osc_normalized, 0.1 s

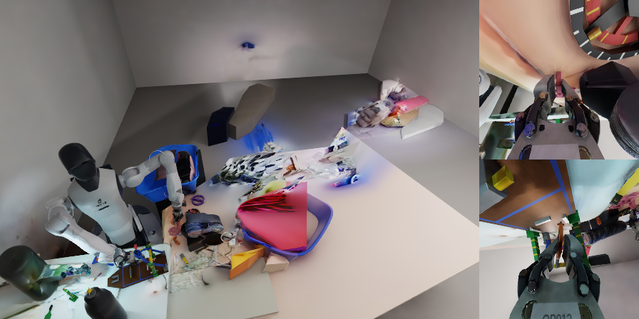R 468 116 125, 11 66 -75, -85 45 27, 7. L 219 449 34, 11 -12 -99, 75 67 0, 10. Camera 1532 217 1658, -66 42 -62, 53 85 0

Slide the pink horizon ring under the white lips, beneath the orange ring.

[0.000, 0.000, 0.000, 0.000, 0.000, 0.000, 1.00, -0.002, -0.002, 0.047, 0.000, 0.000, 0.000, 1.00]
